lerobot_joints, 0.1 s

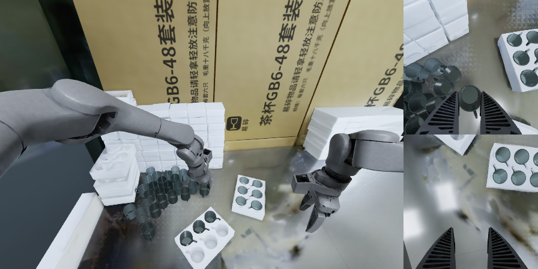R joints 41 -86 -114 -128 11 -53 58, 389 -359 182, 1 0 -100, 98 -21 1, 74. L joints -42 17 128 -79 -131 29 26, 589 19 119, 30 -14 -94, -49 -87 -2, 49. Base. Camera 51 24 778, 84 1 -55, 1 -100 0
{"right_j1.pos": 40.9, "right_j2.pos": -85.6, "right_j3.pos": -114.1, "right_j4.pos": -128.5, "right_j5.pos": 10.8, "right_j6.pos": -53.2, "right_j7.pos": 58.4, "right_grip.pos": 62, "left_j1.pos": -42.2, "left_j2.pos": 17.4, "left_j3.pos": 127.8, "left_j4.pos": -78.5, "left_j5.pos": -130.6, "left_j6.pos": 29.4, "left_j7.pos": 26.5, "left_grip.pos": 41, "forward.pos": 0.0, "left.pos": 0.0, "turn_left.pos": 0.0}

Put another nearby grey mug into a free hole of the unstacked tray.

{"right_j1.pos": 40.9, "right_j2.pos": -85.6, "right_j3.pos": -114.1, "right_j4.pos": -128.5, "right_j5.pos": 10.8, "right_j6.pos": -53.2, "right_j7.pos": 58.4, "right_grip.pos": 62, "left_j1.pos": -44.1, "left_j2.pos": 16.1, "left_j3.pos": 130.1, "left_j4.pos": -80.7, "left_j5.pos": -123.2, "left_j6.pos": 27.1, "left_j7.pos": 20.9, "left_grip.pos": 37, "forward.pos": 0.0, "left.pos": 0.0, "turn_left.pos": 0.0}
